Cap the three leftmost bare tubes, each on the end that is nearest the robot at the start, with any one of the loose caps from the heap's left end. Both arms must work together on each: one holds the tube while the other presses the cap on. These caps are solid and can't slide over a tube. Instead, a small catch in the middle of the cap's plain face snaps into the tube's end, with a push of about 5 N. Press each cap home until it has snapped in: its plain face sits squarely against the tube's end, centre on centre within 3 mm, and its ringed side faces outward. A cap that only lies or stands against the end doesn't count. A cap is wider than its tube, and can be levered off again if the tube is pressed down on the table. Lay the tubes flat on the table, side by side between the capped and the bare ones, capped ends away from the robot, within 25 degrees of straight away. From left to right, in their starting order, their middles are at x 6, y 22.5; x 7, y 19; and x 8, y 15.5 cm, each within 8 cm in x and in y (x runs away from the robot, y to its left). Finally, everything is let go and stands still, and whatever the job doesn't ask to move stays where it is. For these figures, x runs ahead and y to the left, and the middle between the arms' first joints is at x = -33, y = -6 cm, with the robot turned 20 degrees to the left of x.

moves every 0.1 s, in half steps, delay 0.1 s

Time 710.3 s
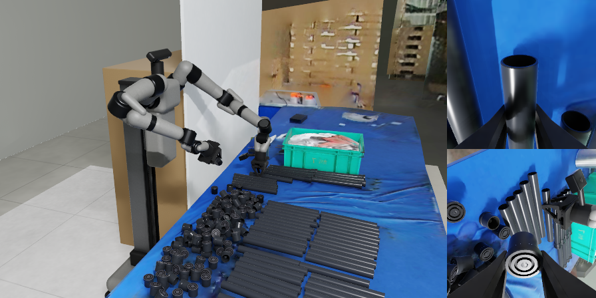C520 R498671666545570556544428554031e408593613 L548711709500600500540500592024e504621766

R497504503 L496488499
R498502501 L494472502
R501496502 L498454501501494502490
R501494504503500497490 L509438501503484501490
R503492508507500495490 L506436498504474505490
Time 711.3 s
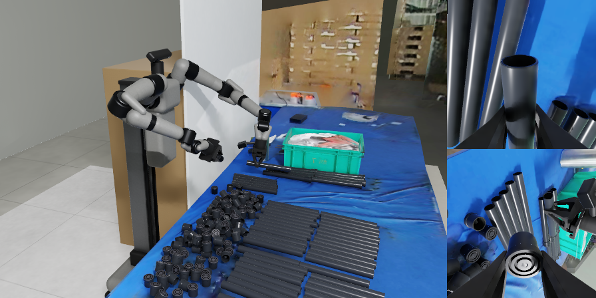C520 R499668669549562561539422548031e408593613 L543692706486599500504501600024e504609771

R505496515509500495490 L471462485502466512490
R508498512507500495490 L469466485502466512490
R510498511507500495490 L467468484500466513490
R513498512508500493490e515508501 L467472484498466513490
R513502508508500493490 L468476486498466513490
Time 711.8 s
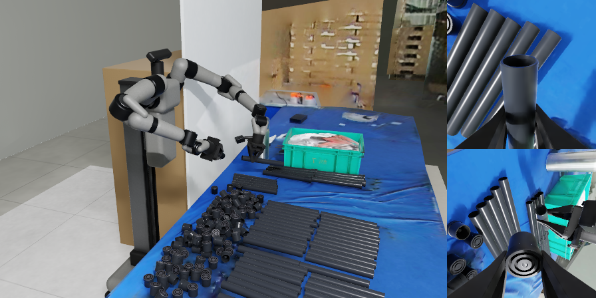C520 R501667673552555566535416542031e410596613 L535685701475597492472501596024e503604776

R512500511506498494490 L467478484498464511490
R516496509508498493490 L469480483496464512490
R517500507508500493490 L471482483494466513490
R515506507507500495490 L476486485493466511490
R512508509507500495490 L475488488493466511490
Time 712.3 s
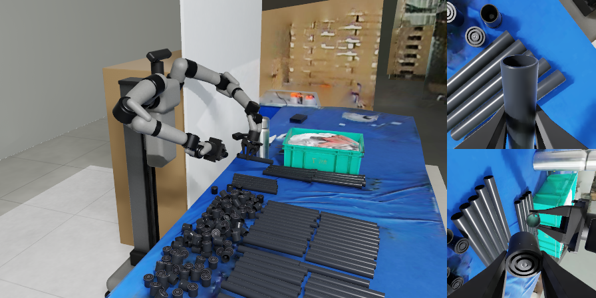C520 R504666676554547570530412537031e413599613 L528681696470593479443500582024e501602781

R521508512505500496490 L478492491493466511490
R524510515 L482496496493470511490
R522508514 L485500499496478508490
R518508509 L487500500498484505490
R517510505 L489498500498488505490
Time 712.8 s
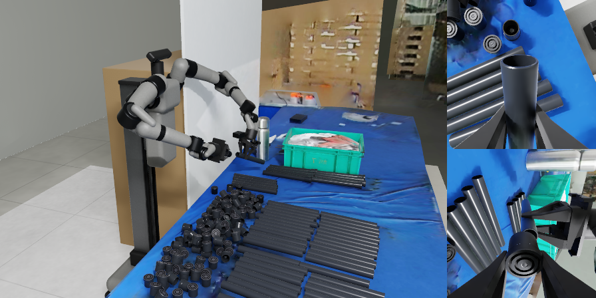C520 R509667679555544571527410535031e416604613 L526679694471590467426501567024e499601784

R515508505 L492500501498490505490
R513510506e502524499 L494500502498490505490
R509508501e499520498 L492500501499494503490
R502510506 L494498500
R502508512 L494498500
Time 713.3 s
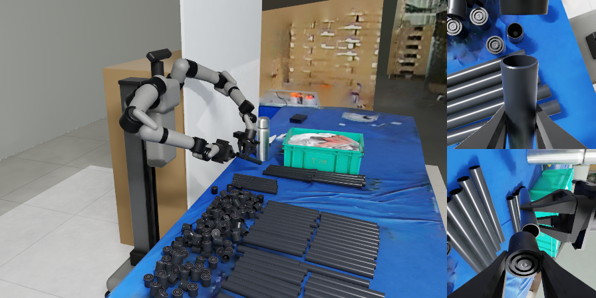C520 R513668679556545570527411536031e418608613 L525679694471589464422501562024e498601786

R506508511 L494498500
R503508508 L494498500
R499506504 L496498499
R500506500
R500506500
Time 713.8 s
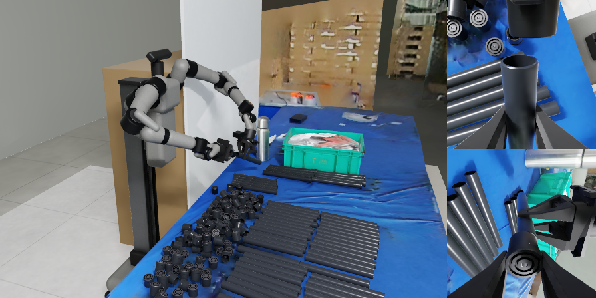C520 R513668681555544571527410535031e419609613 L525679694471589464422500562024e498601786

R500506500
R499506498
R499506498
R501504497
hold
hold
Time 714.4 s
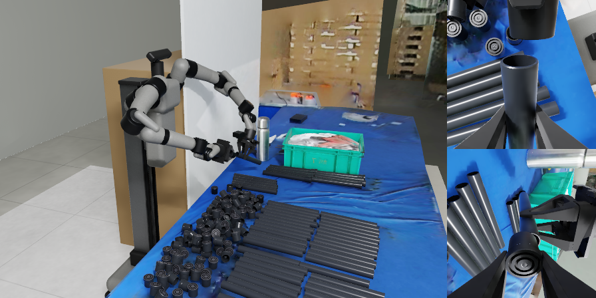C520 R513669681555545571528411535031e419609613 L525679694471589464422500562024e498601786

hold
R505498502
R508496506
R506496504
R508496504
R511496502
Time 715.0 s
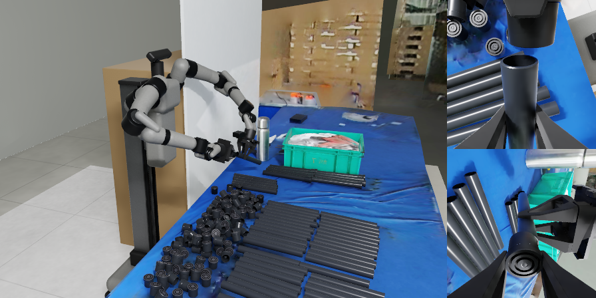C520 R514669682555545571528411535031e420610613 L525679694471589464422500562024e498601786

R511494502
R510496505
R510498505
R510498503
R511500502
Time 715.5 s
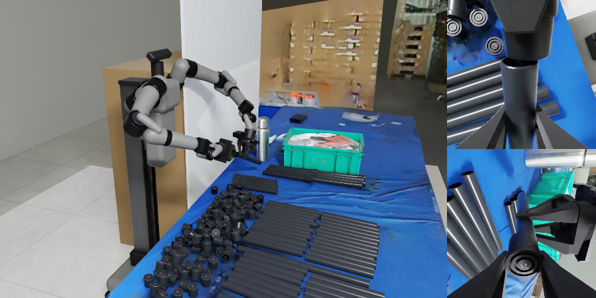C520 R516669683554545571529411535031e421612613 L525679694471589464421500562024e498601786

R512500504
R510498505
R508500506
R510502509 L496500495
R508500510 L496500495
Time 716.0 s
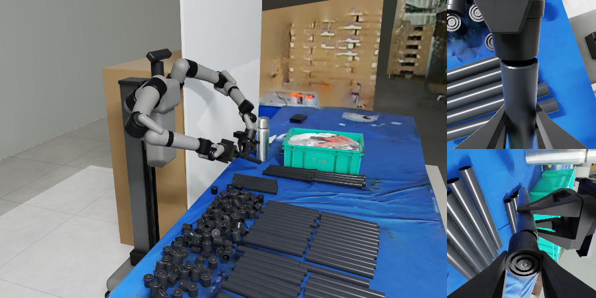C520 R518670683555545570529411535031e422613614 L526680696472589464421499561024e498601786

R507500513 L495498493
R505502515 L493496492
R505502520 L492496490
R501504521 L491496486
R500500500500500500490 L488494485496504501490
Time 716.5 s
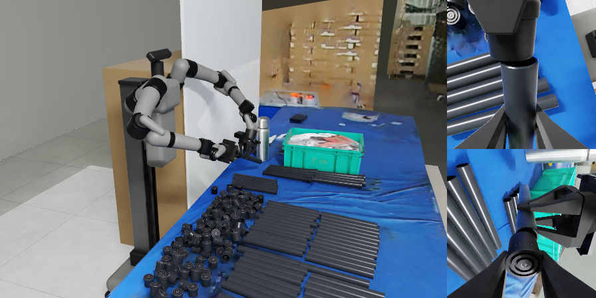C520 R520670684556545569528411535031e423614614 L527680697473590465420499560024e498601787

R500500500 L486494484496504501490
R499500504 L488492483496506501490
R498498507 L488492483496504501490
R498498507 L488494483496504501490
R497498510 L488494483496504501490
R496498514 L488492485496504501490
R495498515 L488492485496504501490
R492496520 L488494483496504501490
R487498524 L488492483496504501490
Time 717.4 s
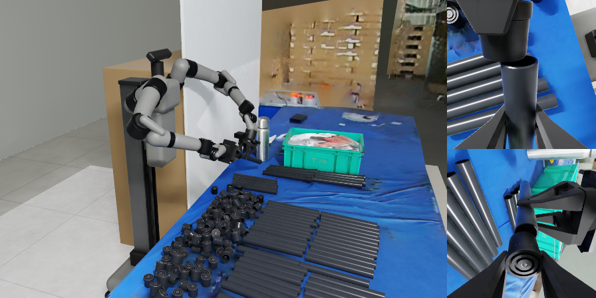C520 R520670684557546568529411536031e423614614 L527681697473590465420499560024e498601787

R485502522 L488492483494504502490
R481504524 L488492483494506502490
R479504524 L488492483494506502490
R482504521 L490490482496504501490
R486504520 L490490482496504501490
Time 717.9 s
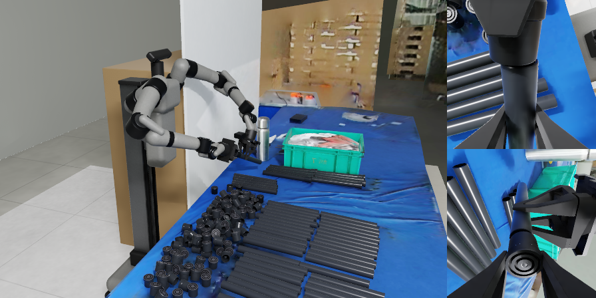C520 R519670685557546568529411536031e423614614 L526681697472589465420498560024e498601787

R487504517 L490490482496504501490
R490500514 L493490486
R491500516 L494492489
R491500516 L494492489
R491500516 L494492489
R491500516 L494492489
R491500516 L494492489
R490498514502496499521 L494492489
